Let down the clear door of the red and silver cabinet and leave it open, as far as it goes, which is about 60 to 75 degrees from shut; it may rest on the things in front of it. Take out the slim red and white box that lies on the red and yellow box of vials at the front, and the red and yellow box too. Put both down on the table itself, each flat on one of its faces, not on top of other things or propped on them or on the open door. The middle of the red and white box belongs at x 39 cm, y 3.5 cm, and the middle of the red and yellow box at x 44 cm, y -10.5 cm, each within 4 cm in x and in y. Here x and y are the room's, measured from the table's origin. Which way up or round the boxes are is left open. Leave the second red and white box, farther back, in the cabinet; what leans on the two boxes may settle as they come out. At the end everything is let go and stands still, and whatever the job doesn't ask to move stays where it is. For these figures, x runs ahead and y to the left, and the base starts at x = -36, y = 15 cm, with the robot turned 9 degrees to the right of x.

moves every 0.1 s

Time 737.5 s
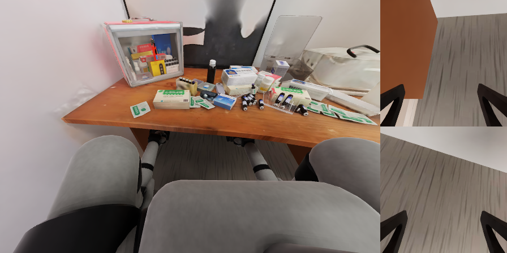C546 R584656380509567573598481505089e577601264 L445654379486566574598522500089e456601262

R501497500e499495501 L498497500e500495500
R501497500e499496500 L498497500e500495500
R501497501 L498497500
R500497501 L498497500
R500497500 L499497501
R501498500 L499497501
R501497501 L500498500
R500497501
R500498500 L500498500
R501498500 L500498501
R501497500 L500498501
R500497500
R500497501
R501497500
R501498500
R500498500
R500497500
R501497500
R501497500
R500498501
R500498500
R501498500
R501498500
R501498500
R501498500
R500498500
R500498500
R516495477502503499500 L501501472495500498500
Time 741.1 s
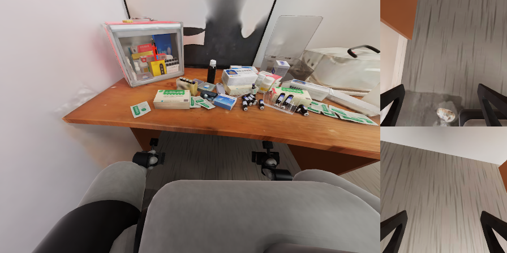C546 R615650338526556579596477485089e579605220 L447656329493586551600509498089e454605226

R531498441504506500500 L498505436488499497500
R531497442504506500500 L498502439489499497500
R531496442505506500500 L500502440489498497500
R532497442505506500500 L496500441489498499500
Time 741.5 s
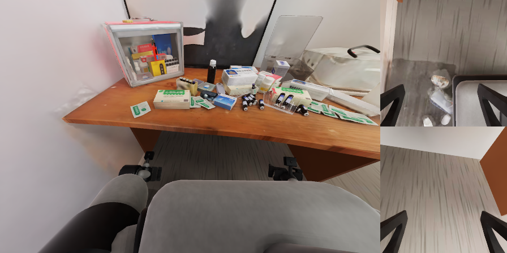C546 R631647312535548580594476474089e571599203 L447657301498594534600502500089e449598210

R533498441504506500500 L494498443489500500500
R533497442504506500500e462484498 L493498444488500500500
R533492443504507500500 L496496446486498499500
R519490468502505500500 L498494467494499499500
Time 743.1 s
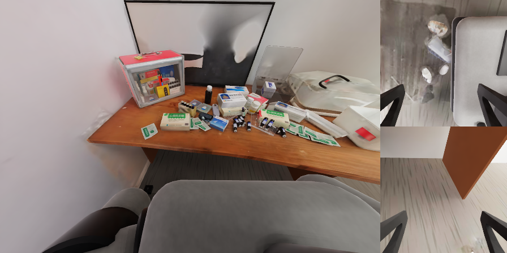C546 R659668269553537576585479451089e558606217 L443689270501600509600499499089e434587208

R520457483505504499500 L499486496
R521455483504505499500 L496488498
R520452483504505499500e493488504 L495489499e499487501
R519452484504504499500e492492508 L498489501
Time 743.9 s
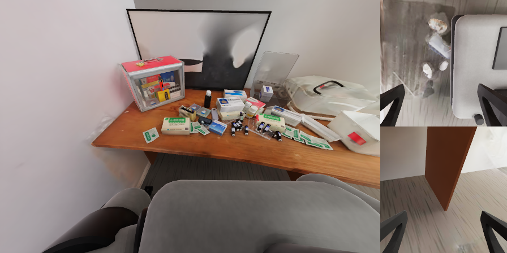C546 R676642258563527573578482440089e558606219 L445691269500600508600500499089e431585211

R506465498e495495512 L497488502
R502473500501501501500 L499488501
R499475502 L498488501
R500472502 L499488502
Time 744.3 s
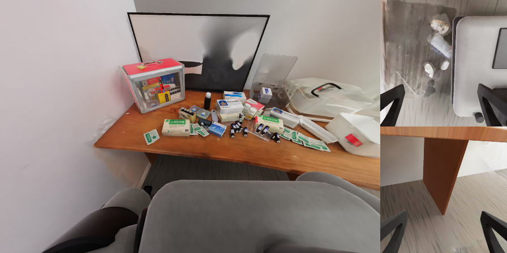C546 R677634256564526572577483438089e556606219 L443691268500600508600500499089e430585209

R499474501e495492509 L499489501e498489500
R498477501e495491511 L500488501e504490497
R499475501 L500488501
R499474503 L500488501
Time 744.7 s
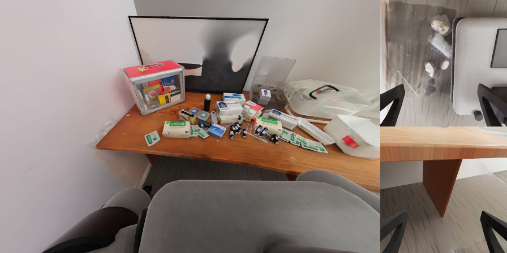C546 R679631260564526573577483439089e558610225 L446693271500600508600500500089e433588213

R498474502 L500488501e499488500
R498474501e497490507 L501488501
R498475502e498489508 L499489501
R499477501 L499488501e500490499
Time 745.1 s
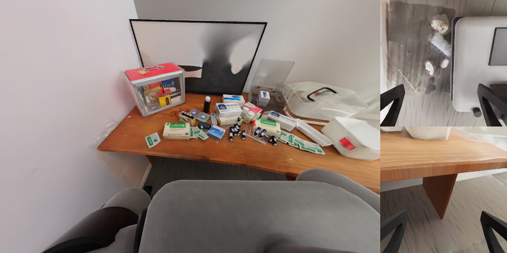C546 R675624253564526572576483438089e553608221 L442691267500600508600500498089e428586209

R499474502 L500488501e501489498
R499474501 L498488501
R499474502 L498487502
R499472501 L499487501e499489500
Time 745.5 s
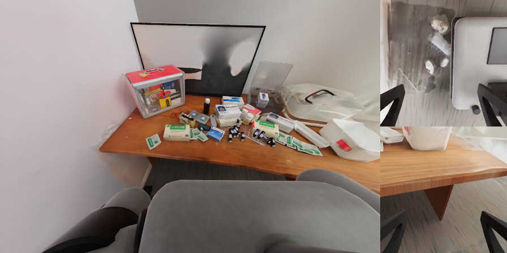C546 R676619255565527572576483438089e554608223 L443692269500600508600500498089e429586211

R499473502 L499488502e500489499
R499474502e500490506 L499489502
R499474502e500488506 L498488502
R499472503 L499488502
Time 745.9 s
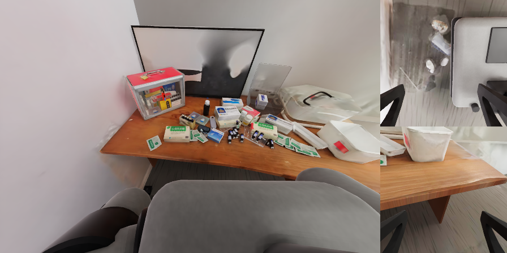C546 R678614257563526573577483439089e557610224 L445693268500600508600500500089e432588209

R499474502 L499487502e500489499
R500474501 L498488502
R499474502 L498487502
R499470503 L498488501e500490499
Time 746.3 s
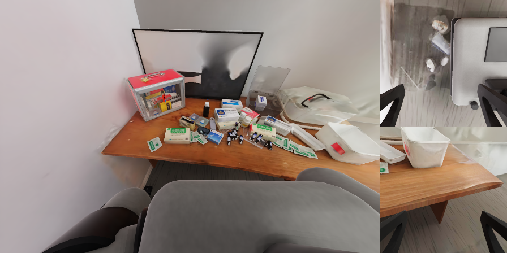C545 R675604259564527572577484438089e554603227 L442687270500600508600500499089e429582212

R499470504 L499488502e501489499
R499472504 L498488502
R500472504 L499488502
R500471503 L499487502e500490500
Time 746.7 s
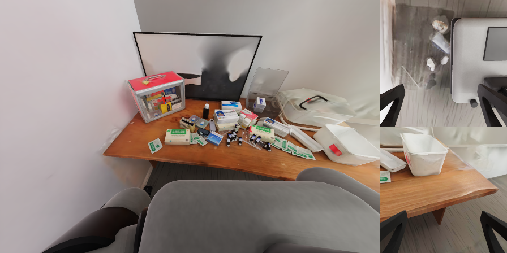C546 R676604254565527571576484437089e555608223 L443693268500600508600500498089e429587210

R499470503 L500488501e500489499
R499471504 L499489501
R499472504 L498490502
R499471504 L499492502e504494497
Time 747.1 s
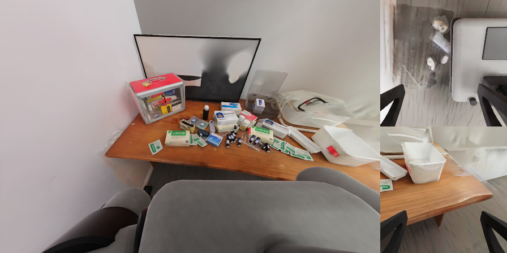C546 R673595249565527571576484437089e555606217 L441691264500600508600500498089e426586206

R499481504 L499496501
R499492504 L499497502
R499497503 L498498502
R499497502 L498498501
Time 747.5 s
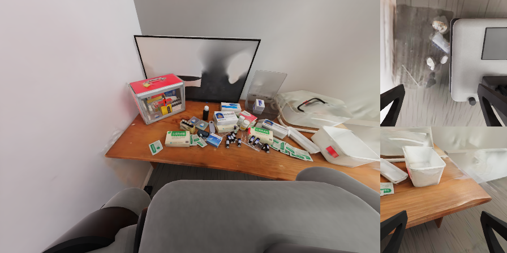C546 R674594254565527571576483437089e556607222 L442692269500600508600500498089e428587211

R500497502 L498499501
R500498501 L498499501
R500498501 L499499502
L499499502
L499499502
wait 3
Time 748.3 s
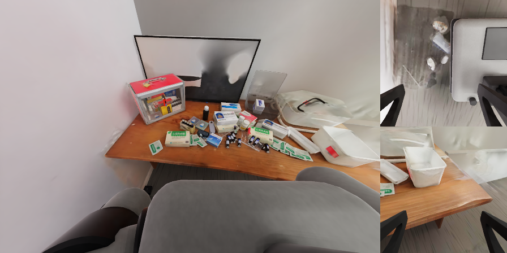C546 R674594254565526572576484437089e557607222 L441692269500600508600500498089e427587211

hold
hold
hold
hold
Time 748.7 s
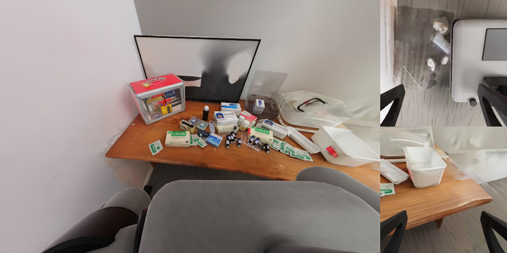C546 R674594254565526572576484437089e557607222 L441692269500600509600500498089e427587211

hold
hold
B502500506
B505499512
B506499517
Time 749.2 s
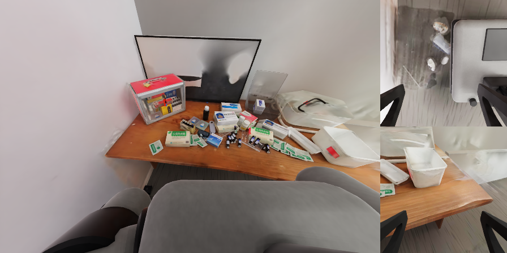C546 R674594255564526572576484438089e557607223 L441692269500600509600500498089e427587211

B508499518
B509499519
B509498519
B509498518
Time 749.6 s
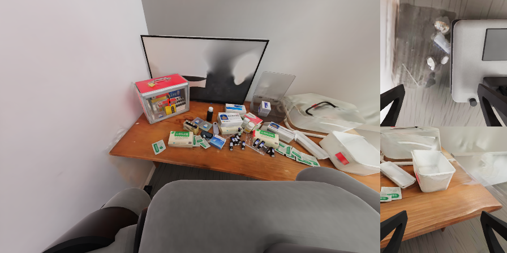C546 R674594254565526572576484437089e557607222 L441692269500600509600500498089e427587211

B509498518
B509498518
B509498518
B508498518
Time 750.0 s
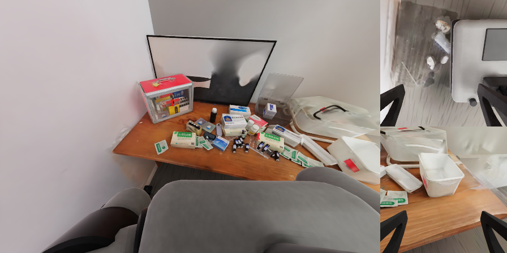C545 R676593257564526572577484438089e559606224 L443691271500600509600500498089e429586212

B508498519
B508498519
B509498519
B509498518
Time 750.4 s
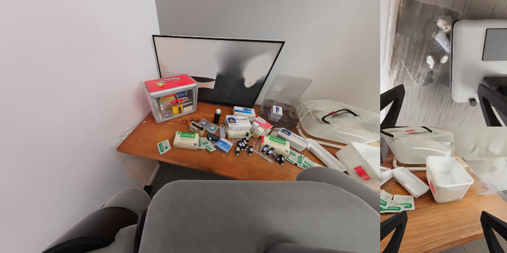C545 R676593258564526572577484438089e559606224 L443691270500600509600500499089e430586212

B509498518
B509498518
B509498518
B509499518
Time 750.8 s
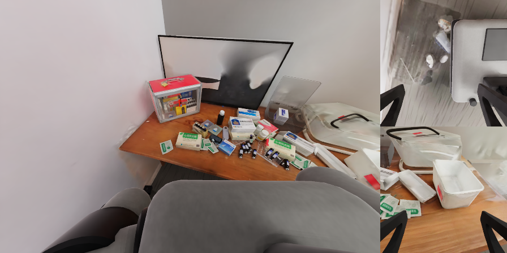C546 R676594255564526572577484438089e558607222 L443692268500600509600500499089e429587209

B509499518
B509499519
B509499519
B508499519
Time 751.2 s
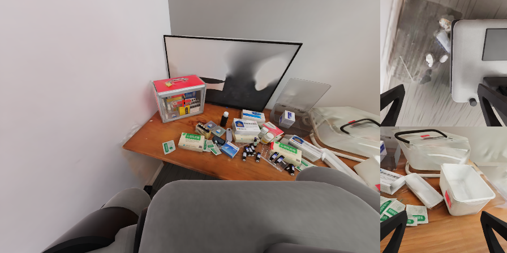C546 R676595256563526573578484439089e559609221 L443694265500600509600500500089e430588206

B508499518
B509499518
B509499518
B509499518
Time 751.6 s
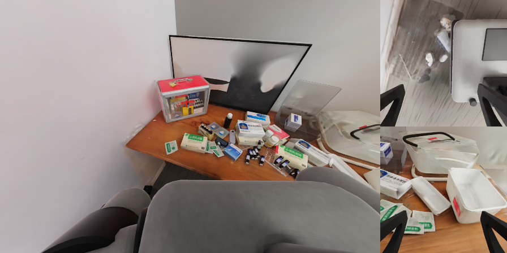C546 R676595255563526573577484439089e559609220 L443694265500600509600500500089e430588206

B509500518
B509500518
B509500518
B509500519
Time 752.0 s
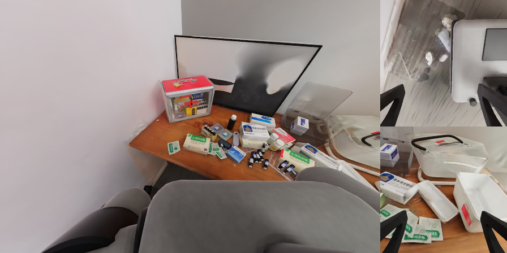C546 R675593253564526573577484438089e558606219 L442691265500600509600500499089e428586206

B509499519
B509499519
B509499518
B509500518
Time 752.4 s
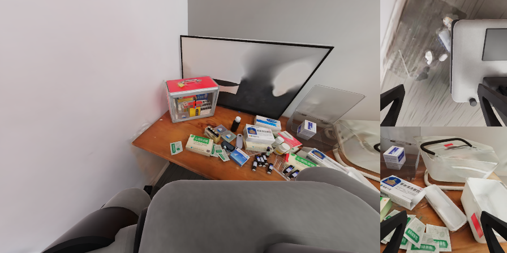C546 R675593254563526573577484439089e558606220 L441691265500600509600500500089e429586206

B509500518
B509500518
B509500518
B509500518
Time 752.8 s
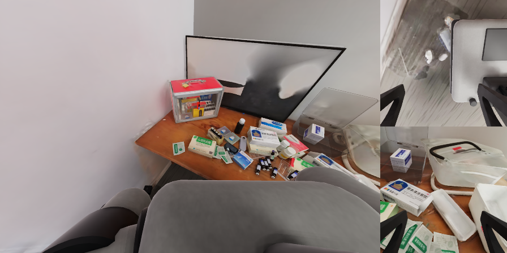C546 R676593257564526572577484438089e559607224 L443692270500600509600500499089e430586211

B509500519
B509499519
B509499519
B509499518
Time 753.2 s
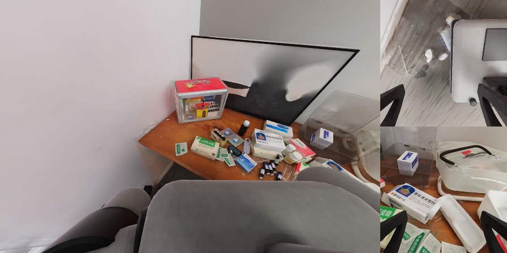C546 R676593258564526572577484438089e559607224 L443692270500600509600500499089e430586211

B509500518
B509500518
B509500518
B509499518
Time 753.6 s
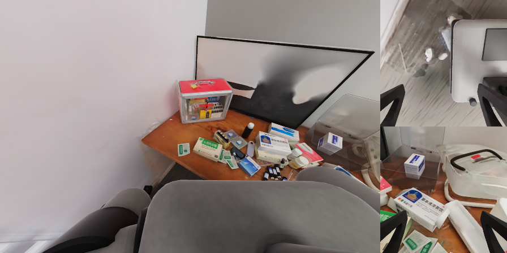C546 R675593257564526572577484438089e558606224 L442691269500600509600500499089e429586210

B507499513
B505500507
hold
hold
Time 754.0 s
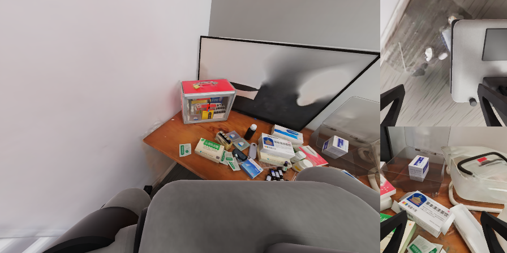C546 R675593257564526572577484438089e558606223 L442691269500600509600500499089e429586210

hold
hold
R489497525499493502495
R478494550498487504495
R472492564497483505492
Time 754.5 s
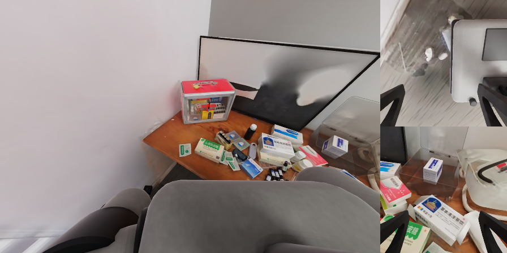C546 R670592270554530579584486448084e560606223 L442691269500600509600500499089e429586210

R473492560496483505495
R474493558496483505491
R474492559496484504494
R475491559497484504492
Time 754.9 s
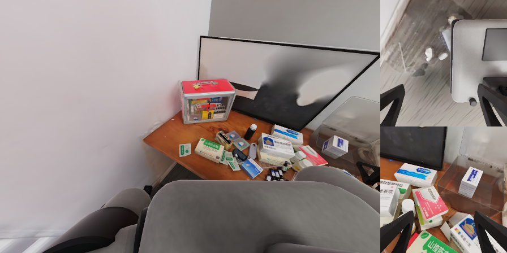C546 R658589295530537588595491471072e568605224 L442691269500600509600500499089e429586210

R475491559497484504495
R475491559496484504492
R474491560496483504494
R474490558496483504491
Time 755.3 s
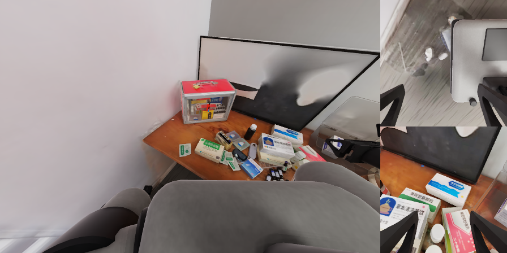C546 R646587320505542591600497496061e581602229 L442691269500600509600500499089e429586210

R475492556496484505494
R473495553496485505492
R470496552497484504495
R466498549497483505492e528481523
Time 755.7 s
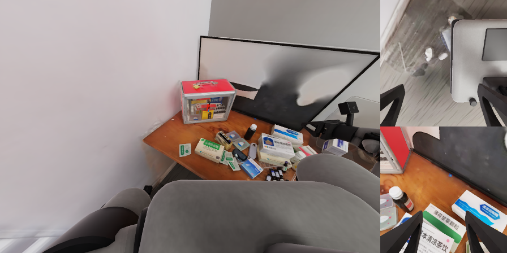C546 R633586343479546586598506520050e594597240 L442691269500600509600500499089e429586210

R464501546496483506494e526480524
R461503544496483505491
R459504542497483505494
R454505539497482505492
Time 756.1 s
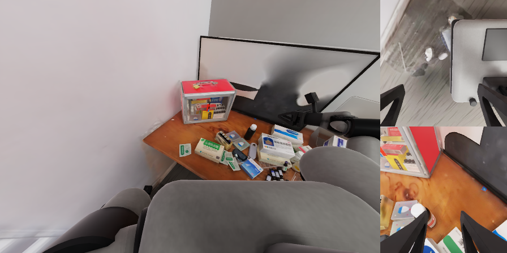C546 R615589361454548575588516544038e602590250 L442691269500600509600500499089e429586211

R452506537497481506495
R453507535498482506492
R456509534498484505495
R459513529498486504495
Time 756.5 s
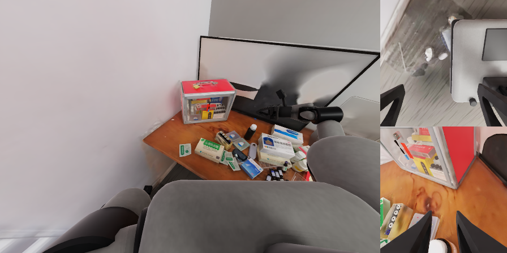C546 R593595375432546557572526565029e604585263 L442691269500600509600500499089e429586210

R462516526498488503500
R466523520498491503500
R467527517499492503500
R470527514500494502500
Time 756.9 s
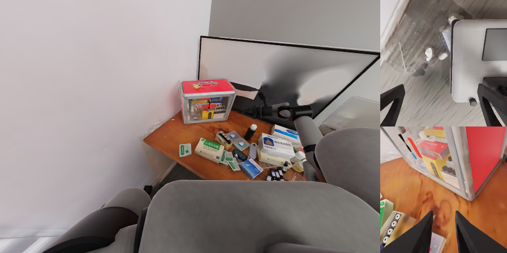C546 R579604382423545546561529573027e601583272 L442691269500600509600500499089e429586211

R472528512499496502500
R477522510
R482516509500499500500
R492508507
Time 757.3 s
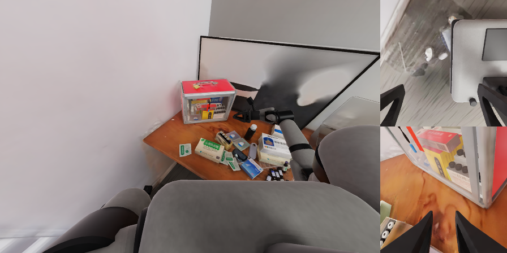C546 R570613384420543542557532576027e597585275 L442691269500600509600500499089e429586211

R500503505
R502501503
R502502502
R502502502
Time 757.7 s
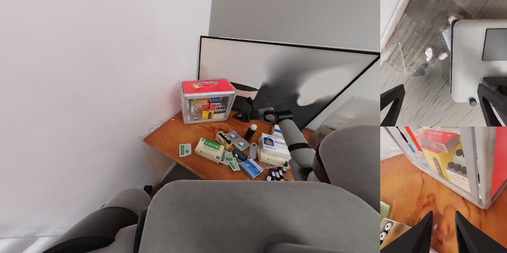C546 R570613385421544542557531576027e596584276 L442691269500600509600500499089e429586211

R501502501
hold
R501502501
R501502501
R501501501
hold
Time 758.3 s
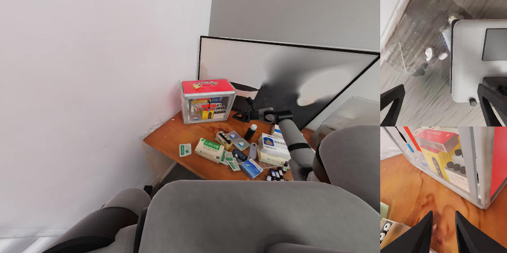C546 R570614386421544543558531575027e596584276 L442691269500600509600500499089e429586211

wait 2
R500501503
R499502505
R499502505
R497500506
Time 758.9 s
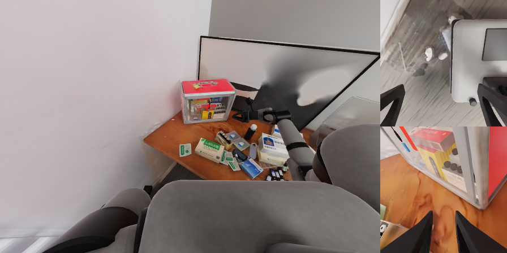C546 R570615387421544543558531575027e595584278 L442691269500600509600500499089e429586211

R498501507
R497500506
R498500506
R497500506
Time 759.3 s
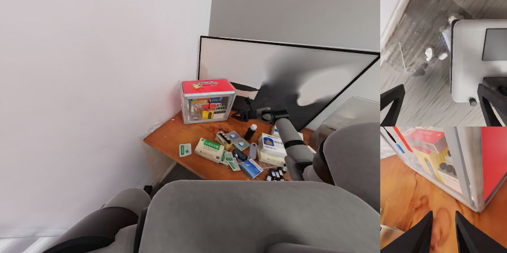C546 R570616390422544543559531575027e594583280 L442691269500600509600500499089e429586211

R498500505
R497500505
R498501506
R497501505
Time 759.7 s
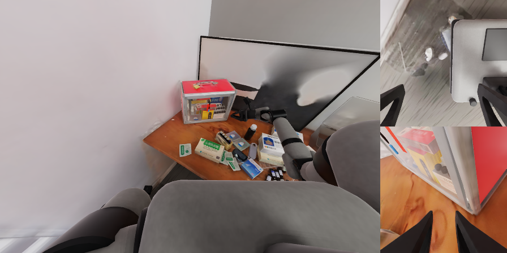C546 R570617392422545544559531574027e593582283 L442691269500600509600500499089e429586211

R496500505
R496499506
R496499505
R496499505
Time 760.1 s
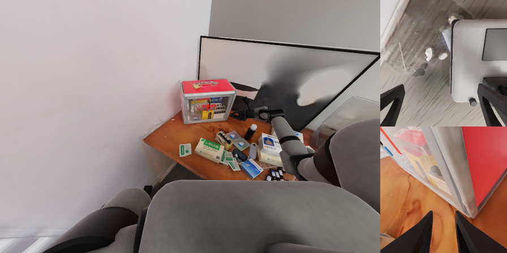C546 R569618395422545544560530574027e591581285 L442691269500600509600500499089e429586211

R496501505
R496500504
R496499504
R496500505
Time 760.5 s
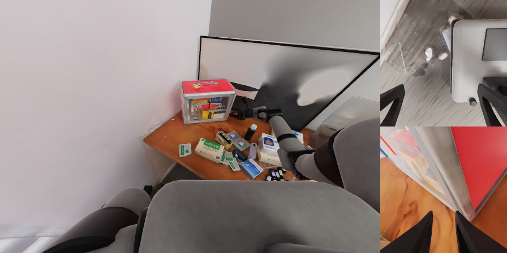C546 R569619397422545544560530574027e590579288 L442691269500600509600500499089e429586211

R496500504
R495499504
R495499505
R495498504
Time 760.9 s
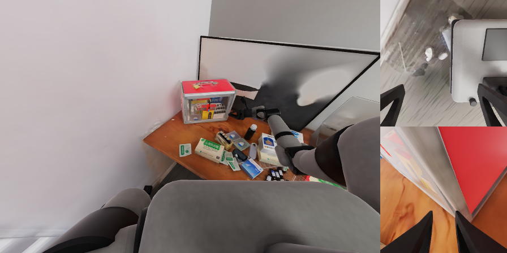C546 R568620399422545544560531574027e588578291 L442691269500600509600500499089e429586211

R494498503
R494499503
R493499501
R492498499
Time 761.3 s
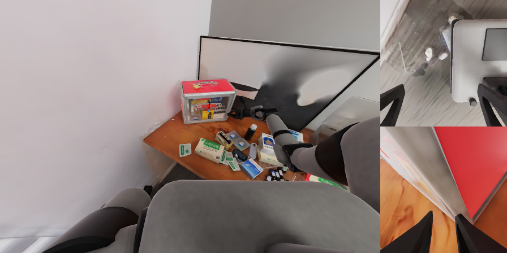C546 R567620400422545544559531574027e587577292 L442691269500600509600500499089e429586211

R494498499
R494497499
R494498499
R494499499
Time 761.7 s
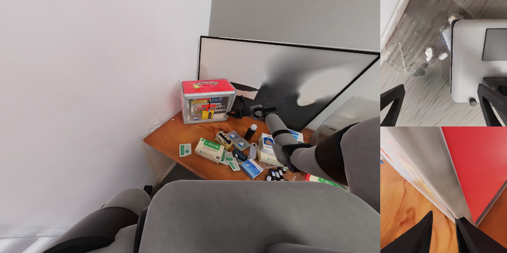C546 R565619400422544543559530575027e586577292 L442691269500600509600500499089e429586211

R494500499
R494500498
R494499498
R495499498
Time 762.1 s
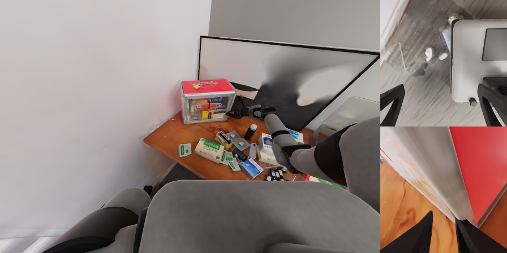C546 R564619400422545544559530575027e586578292 L442691269500600509600500499089e429586211

R500500500500500500500
hold
hold
R498499499
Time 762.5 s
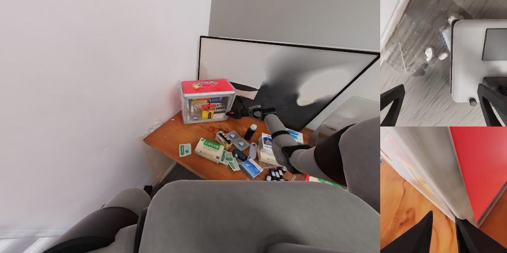C546 R564620400422545544559530575027e586578291 L442691269500600509600500499089e429586211

R497499498
R497499496
R498499495
R498499493
R499500491
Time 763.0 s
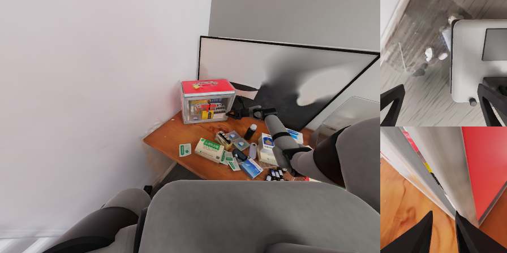C546 R564620399423545544560529575027e587579290 L442691269500600509600500499089e429586211

R500501491
R504503490498495500508
R507505490496491499508
R507507489495488498512
